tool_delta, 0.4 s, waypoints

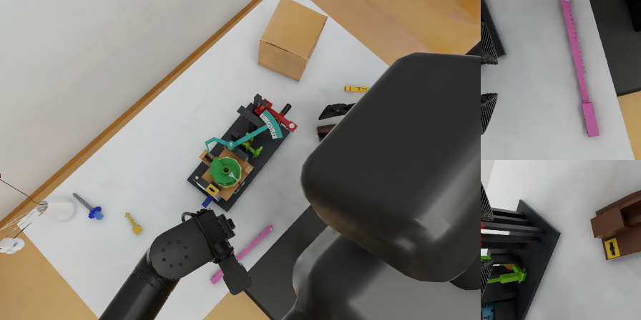R 219 891 277, -68 73 12, -12 4 -99, 41. L -59 900 -9, -1 100 1, -87 0 -49, 31. Camera 1049, 0 98 20, 100 0 0

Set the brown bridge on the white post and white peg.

R626465493478526477501 L500501500500500500499
